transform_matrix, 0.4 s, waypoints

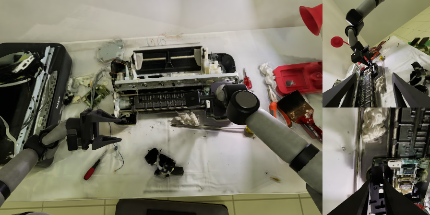R 467 -130 80, 3 10 -99, 99 12 4, 20. L 348 151 190, 0 -100 1, -81 -1 -58, 53. Camera 153 -30 888, 36 9 -93, 8 -99 -6
right matrix: -0.127 0.992 0.027 0.467 0.987 0.123 0.098 -0.130 0.094 0.039 -0.995 0.080; gripper: 0.020
left matrix: -0.580 -0.814 0.004 0.348 0.005 -0.009 -1.000 0.151 0.814 -0.580 0.009 0.190; gripper: 0.053

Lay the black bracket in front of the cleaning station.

right matrix: -0.105 0.994 0.005 0.478 0.994 0.105 0.002 -0.134 0.002 0.005 -1.000 0.048; gripper: 0.008
left matrix: -0.569 -0.822 0.015 0.349 -0.007 -0.013 -1.000 0.153 0.822 -0.569 0.002 0.191; gripper: 0.054
